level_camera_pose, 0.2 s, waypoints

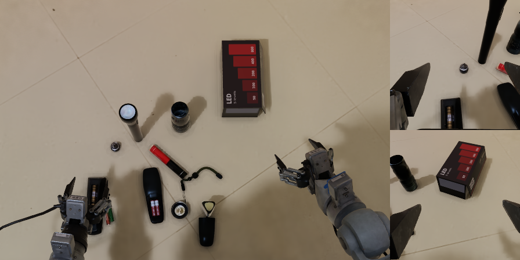R 234 1192 295, -33 60 73, 91 -1 42, 91. L -256 1250 226, 9 48 87, 100 0 -10, 80. Camera 1460, 0 96 27, 100 0 0
R558798324467560573591499542091 L436813307509548587600500490080

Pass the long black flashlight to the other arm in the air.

R552794330464559572589499545090 L437817311511545589599500488080
